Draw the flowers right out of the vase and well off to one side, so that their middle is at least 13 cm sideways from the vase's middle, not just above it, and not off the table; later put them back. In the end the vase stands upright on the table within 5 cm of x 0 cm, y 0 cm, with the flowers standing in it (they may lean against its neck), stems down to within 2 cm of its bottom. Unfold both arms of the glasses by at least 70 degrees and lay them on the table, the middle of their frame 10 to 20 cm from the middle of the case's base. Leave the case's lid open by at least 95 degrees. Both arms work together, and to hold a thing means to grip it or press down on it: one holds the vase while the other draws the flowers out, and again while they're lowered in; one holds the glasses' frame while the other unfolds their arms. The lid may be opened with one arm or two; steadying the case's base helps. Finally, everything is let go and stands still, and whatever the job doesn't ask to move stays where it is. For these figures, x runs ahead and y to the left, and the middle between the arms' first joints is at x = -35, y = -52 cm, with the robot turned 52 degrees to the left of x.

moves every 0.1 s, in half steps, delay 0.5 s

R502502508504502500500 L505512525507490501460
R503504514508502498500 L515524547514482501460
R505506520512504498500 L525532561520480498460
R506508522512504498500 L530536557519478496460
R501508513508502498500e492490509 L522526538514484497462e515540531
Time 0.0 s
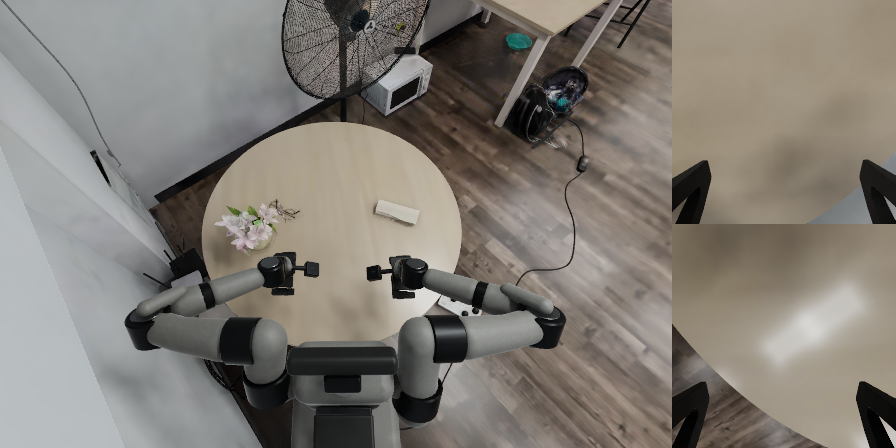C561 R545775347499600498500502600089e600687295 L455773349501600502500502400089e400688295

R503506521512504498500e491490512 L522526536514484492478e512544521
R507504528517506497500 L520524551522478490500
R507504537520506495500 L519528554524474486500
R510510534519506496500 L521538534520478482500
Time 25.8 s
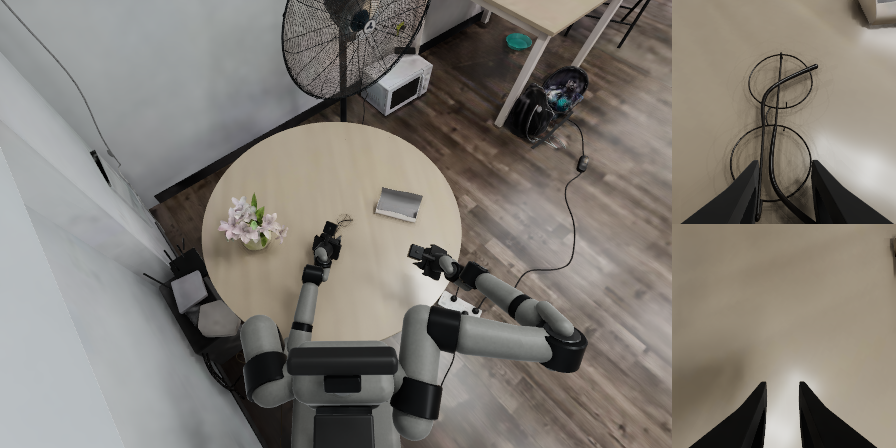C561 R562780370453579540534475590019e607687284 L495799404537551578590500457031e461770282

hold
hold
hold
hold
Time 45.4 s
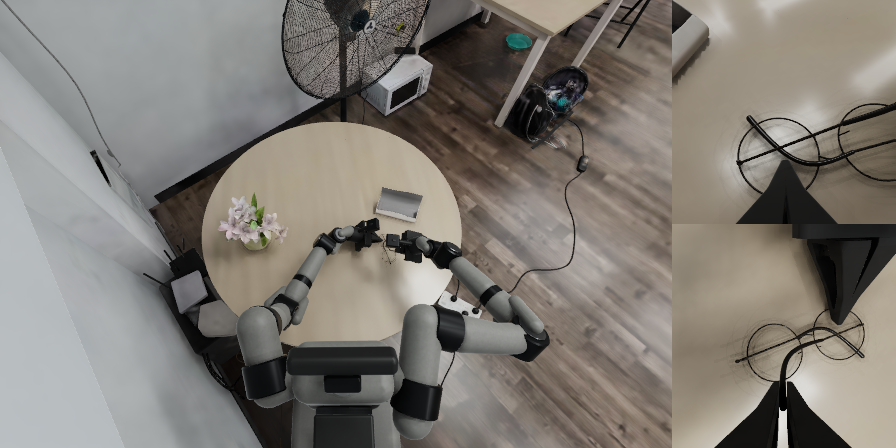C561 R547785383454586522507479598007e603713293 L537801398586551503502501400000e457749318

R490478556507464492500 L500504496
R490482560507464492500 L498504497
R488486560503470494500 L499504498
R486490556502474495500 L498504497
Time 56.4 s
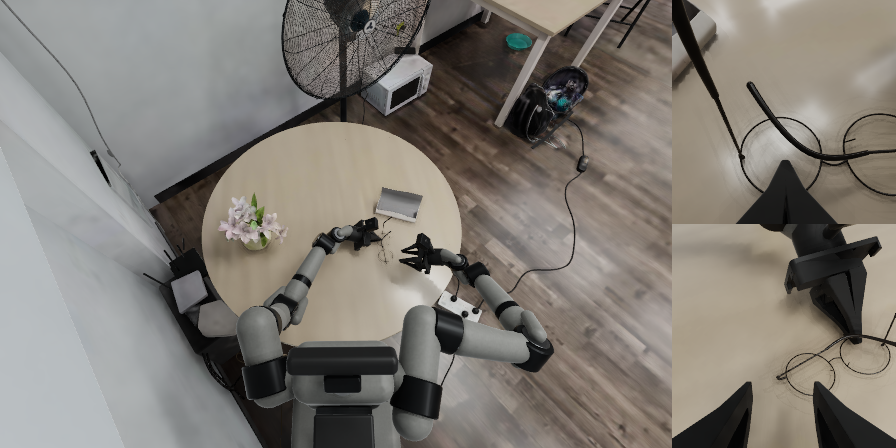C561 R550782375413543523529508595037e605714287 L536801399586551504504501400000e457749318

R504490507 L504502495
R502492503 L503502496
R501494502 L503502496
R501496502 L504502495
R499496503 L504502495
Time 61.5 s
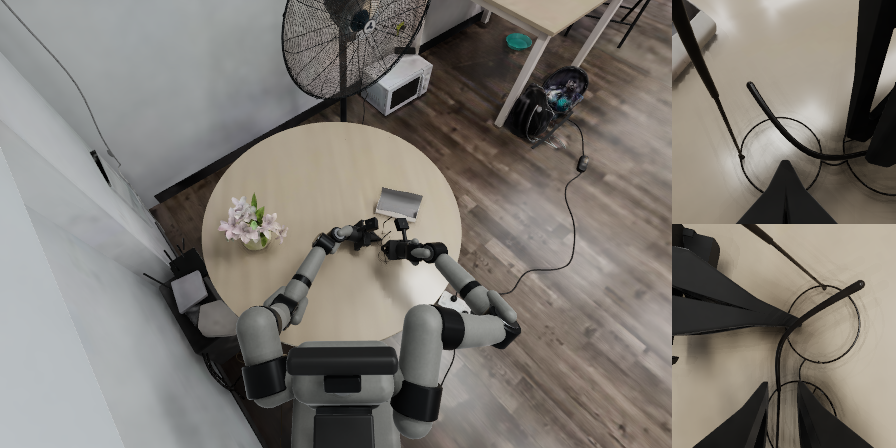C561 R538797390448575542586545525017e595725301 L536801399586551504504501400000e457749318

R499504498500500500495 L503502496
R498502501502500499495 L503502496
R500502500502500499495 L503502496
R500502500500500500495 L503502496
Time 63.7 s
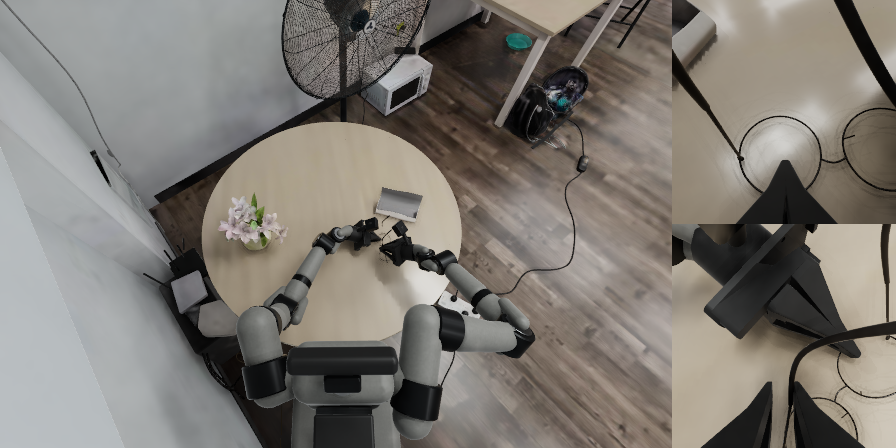C561 R534789386426554539562533571013e600720295 L536801399586551504504501400000e457749318

R502496483523486496500 L503502496
R515492489512492498526 L503502496
R530486492502498499526 L503502496
R540478494500500500514 L503502496
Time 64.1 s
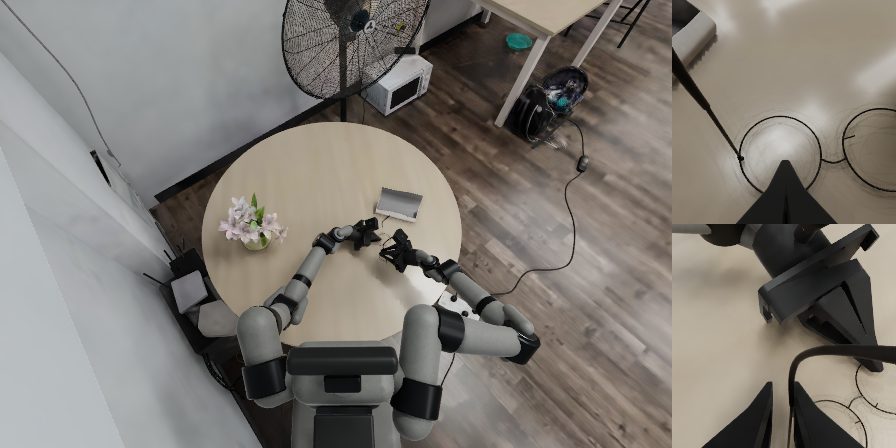C561 R534788381419546536548517586012e602720291 L536801399586551504504501400000e457749318

R536476496 L503502496
R528480493 L503502496
R522484494 L503502496
R518486495 L503502496
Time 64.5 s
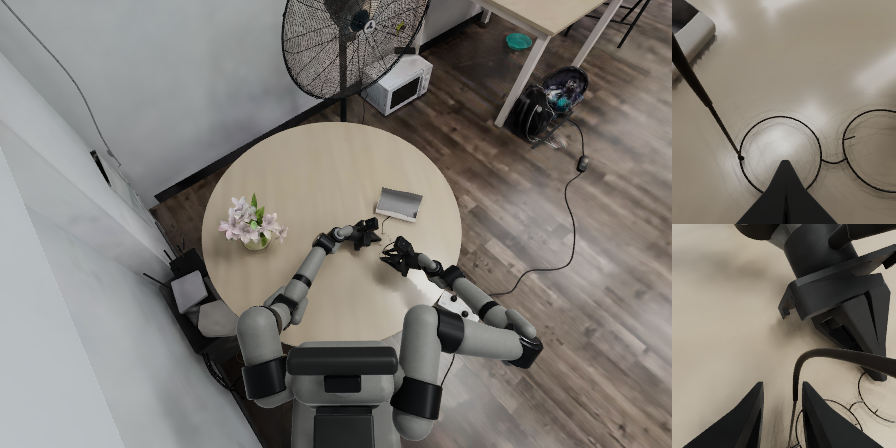C561 R535787378417544534541505591030e603719289 L536801399586551504504501400000e457749318

R514486497 L503502496
R512488498 L503502496
R508488498 L503502496
R508490498 L503502496
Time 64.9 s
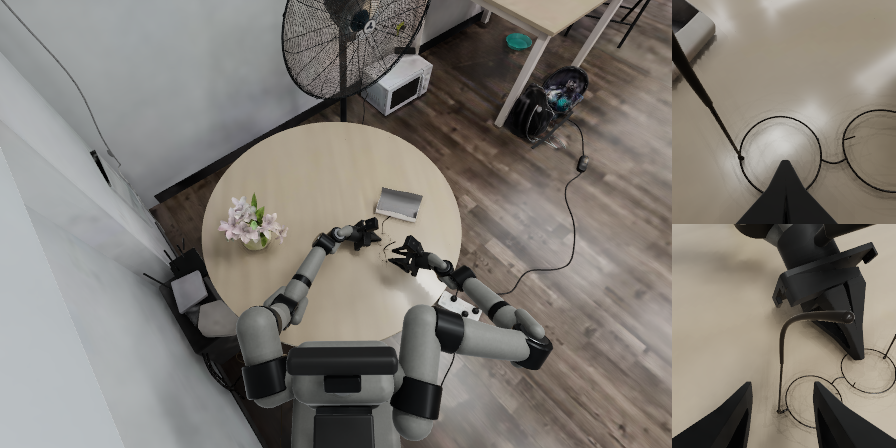C561 R542784376417544535541505591037e605713288 L536801399586551504504501400000e457749318

R508490498 L503502496
R508490498 L503502496
R506490499 L503502496
R503492501 L503502496
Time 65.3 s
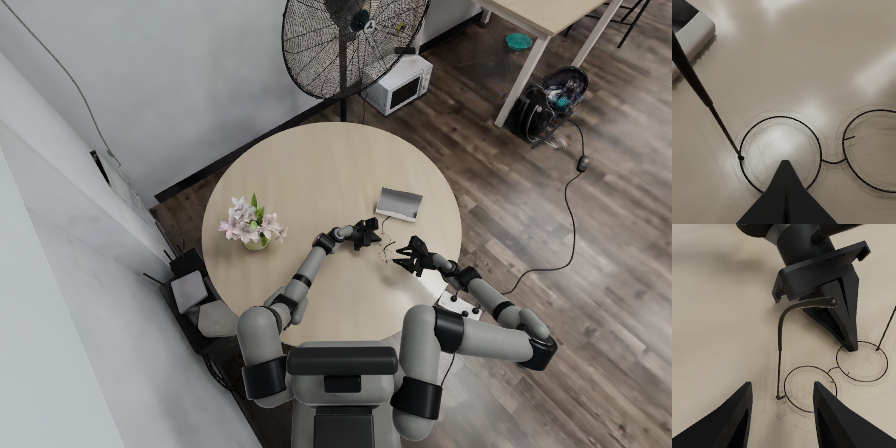C561 R545782376417544534541505591037e606711287 L536801399586551504504501400000e457749318

R498494501 L503502496
R498494501 L503502496
R498494501 L503502496
R498494501 L503502496
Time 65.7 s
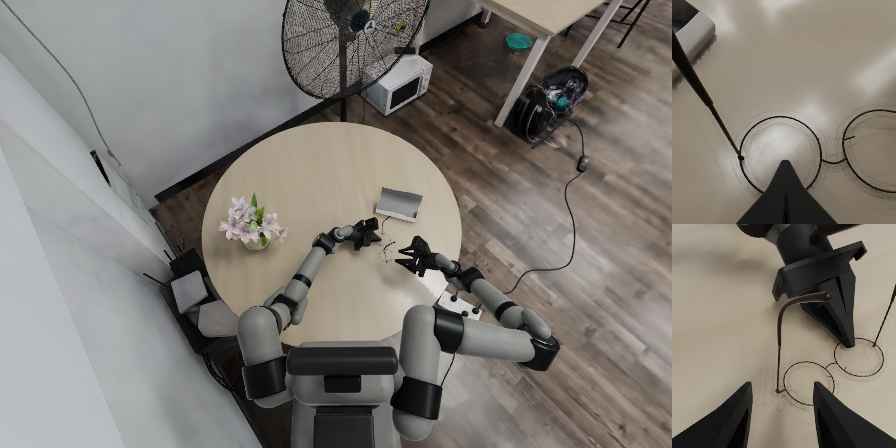C561 R547781375417544534541505591037e606709287 L536801399586551504504501400000e457749318

R498494501 L503502496
R499496503 L503502496
L503502496
L503502496
L503502496
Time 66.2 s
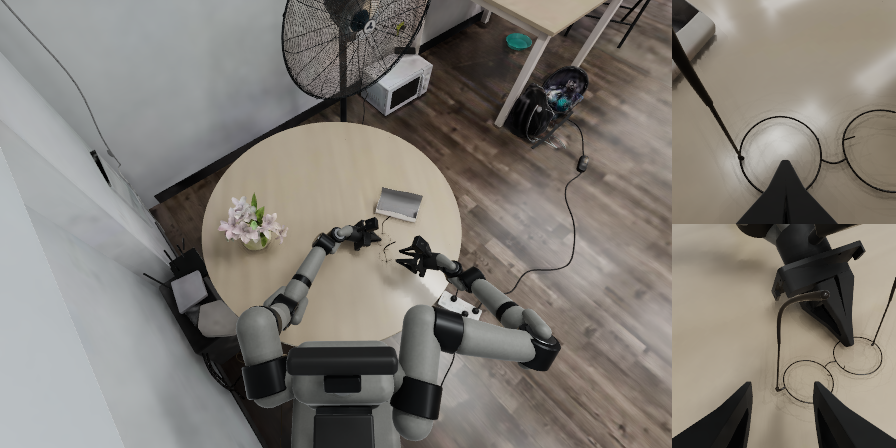C561 R547781375417544535541505591037e606709287 L536801399586551504504501400000e457749318

L503494496
L503486496
L501478497
L498470501
L486452503
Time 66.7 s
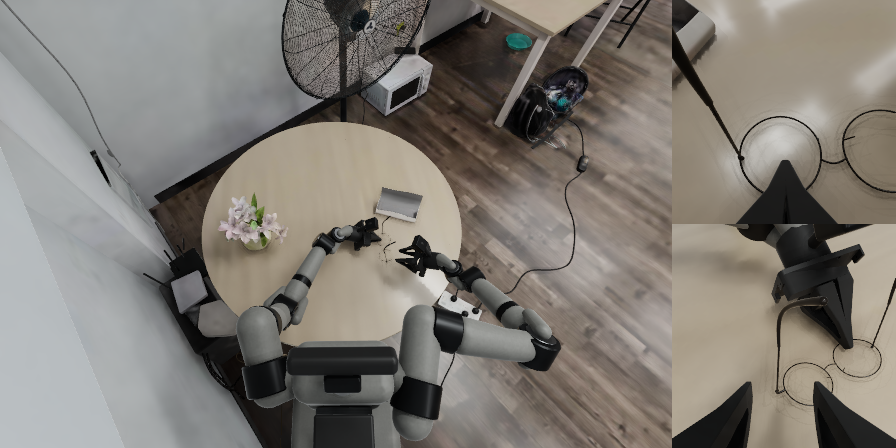C561 R547781375417543534541505591037e606709287 L536801399586551504504501400000e457749318

L476436502
L461422504506496494540
L450420501507494496540
L439446493510484494540
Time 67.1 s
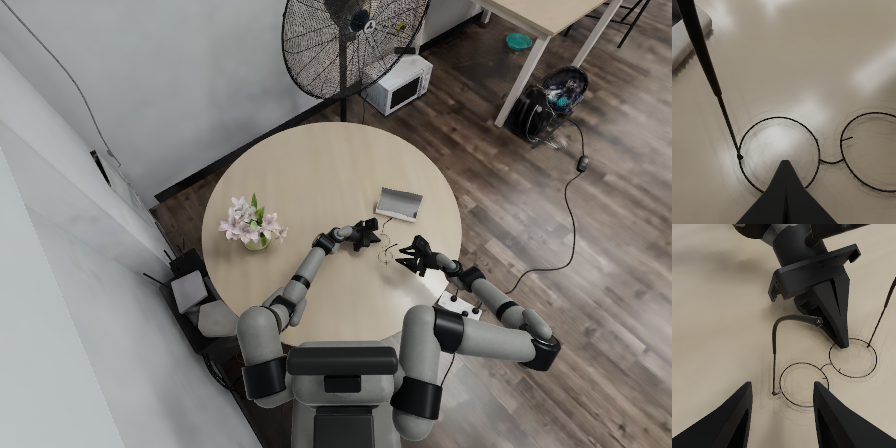C561 R547781375417543534541505591037e606709287 L535801398585553503504499400000e455750317

L435466491515474494540
L450484489510478494540
L450486489510478494530
L443474493516472491514
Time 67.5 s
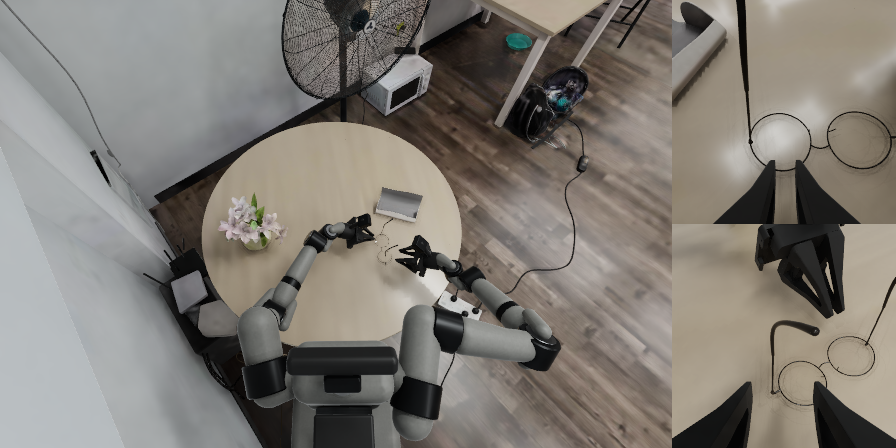C561 R547781375417543534541505591037e606709287 L528791398585553505506500400022e447752313

L459474496512480493505
L457486490510478494500
L447474491516470491500
L459476493512478493500e479508454
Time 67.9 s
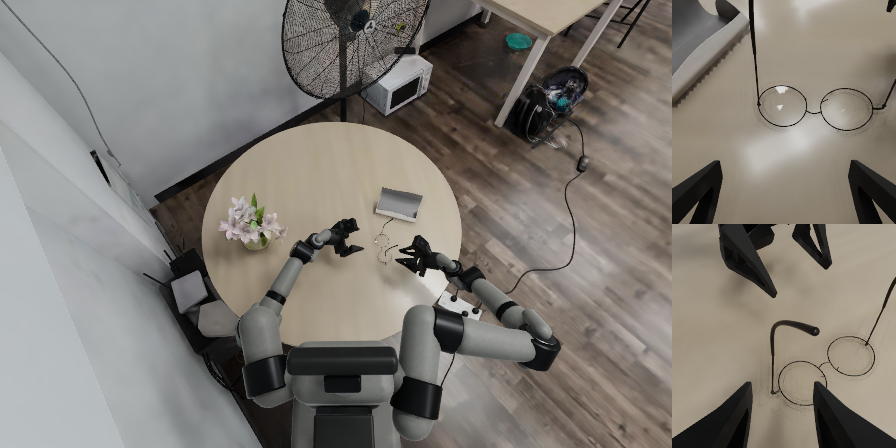C561 R547781375417543534541505591037e606709287 L516788394584551520520506402080e437756302

L459484489509480492500e482506453
L447472491516472491500
L464476493514478492500
L464486486511478491500
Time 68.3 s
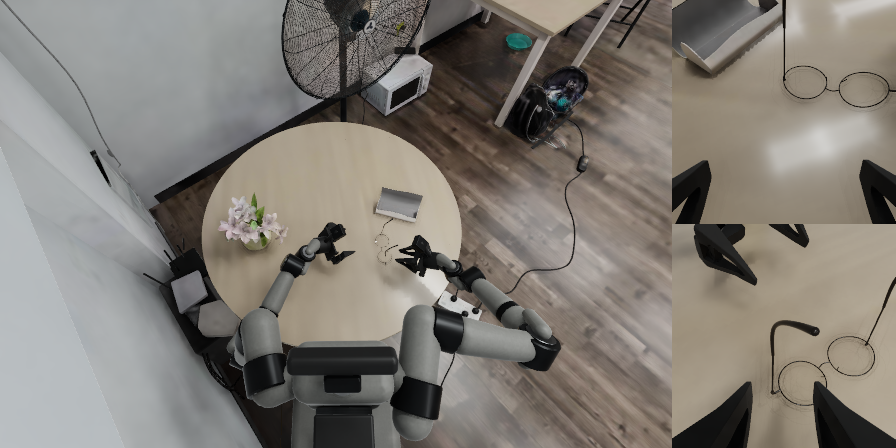C561 R547781375417543534541505591037e606709287 L505786392580546539538513408089e432760290

L446472489517470490500
L461474492514480492500
L469484485511480491500e500502459
L452472488516470488500e507502448
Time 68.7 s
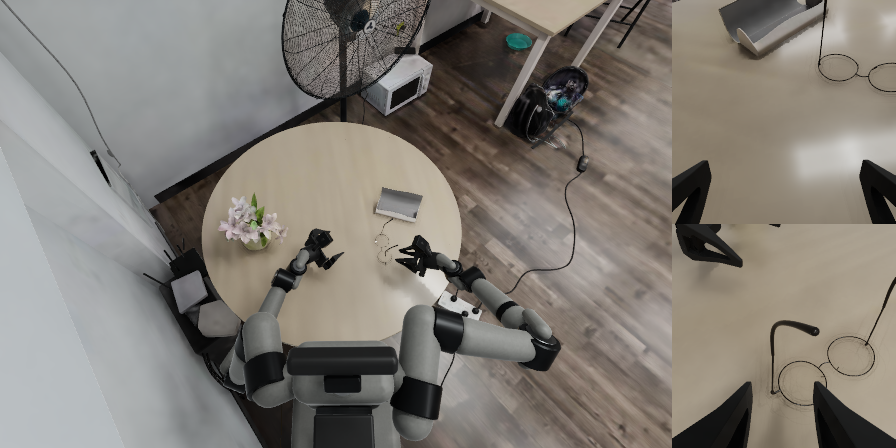C561 R547780375417543534541505591037e606709287 L494786389572541556555517418089e429763278

L442478478515464487500
L441488473514464485500
L440484479516468484500
L432480485517468486500
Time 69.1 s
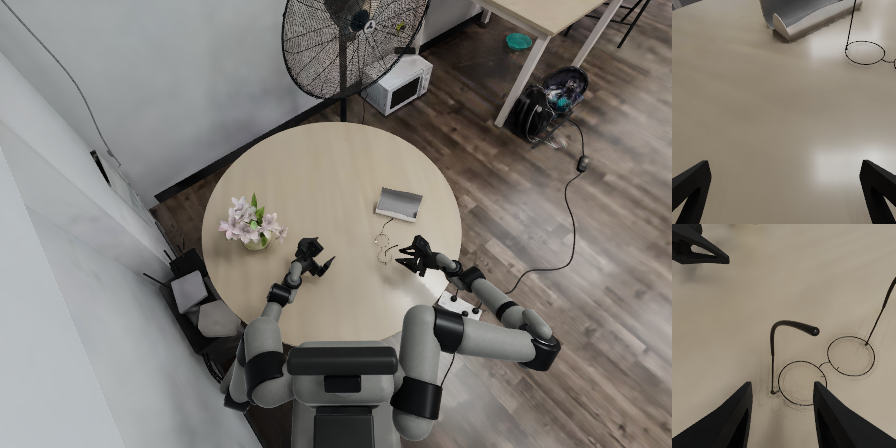C561 R547780375417543534541505591037e606709287 L485787386563535570568520429089e430764266

L446478494515476489500e508496473
L448478493515478489500e500494479
L434478493517478493500
L426482496517476493500
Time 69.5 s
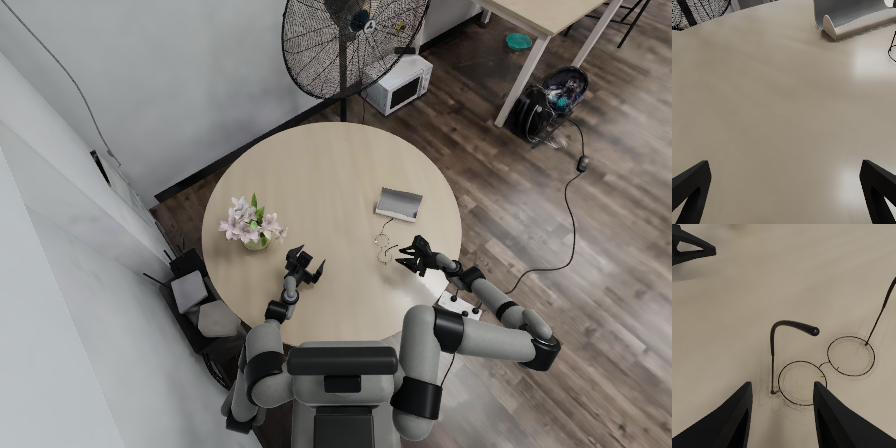C561 R547780375417543534541505591037e606709287 L474787380547525585583520448089e433765254

L430490494514476492500
L426484498515474494500
L425480501514472497500e502500499
L427482505515472498500e498502505
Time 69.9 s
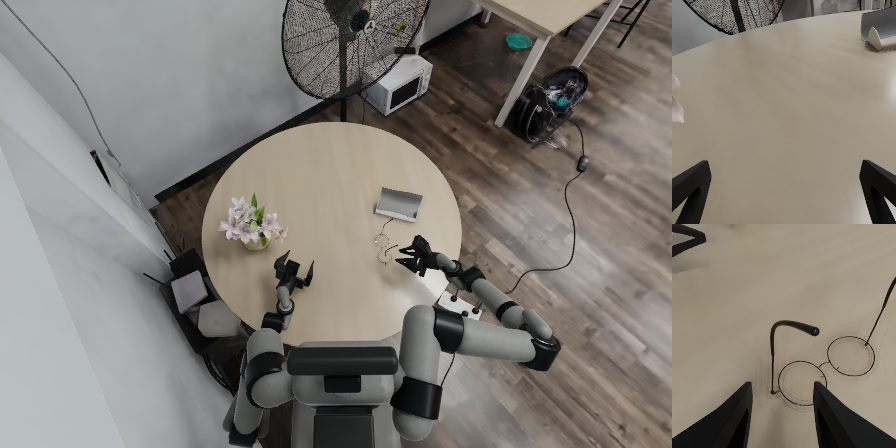C561 R547780375417543534541505591037e606709287 L462786377533514593592518465089e436764247

L432482506514476501500
L439482509513478502500
L453476510512482500500
L460476511510486501500
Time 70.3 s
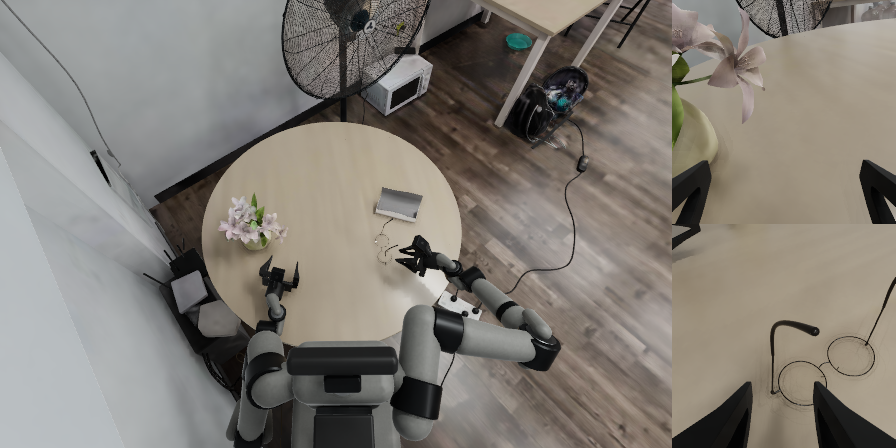C561 R547780375417543534541505591037e606709287 L448787375517507598597518482089e439764243

L466472512512488500500
L470474512510488501500
L475474512510490501500e525512511
L476474511510492501500e527512512
